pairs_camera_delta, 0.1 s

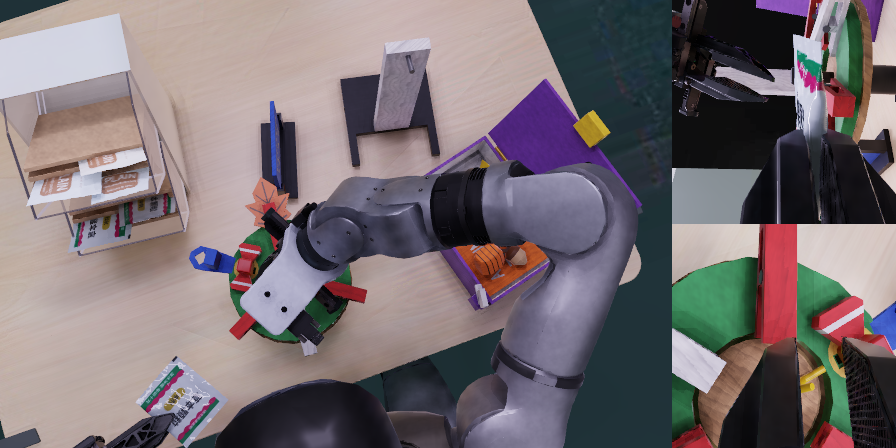R -68 64 808, -51 40 76, -73 -67 -13, 12. L -170 204 797, 81 -56 17, -1 28 96, 2. Camera 968, 0 -20 -98

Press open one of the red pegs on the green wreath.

R: position x=+1 y=+2 z=-2 rotation rx=-4.5 ry=+1.8 rz=+10.4 grip=-1 | L: position x=+0 y=+0 z=+0 rotation rx=-0.1 ry=+0.0 rz=+0.0 grip=-2
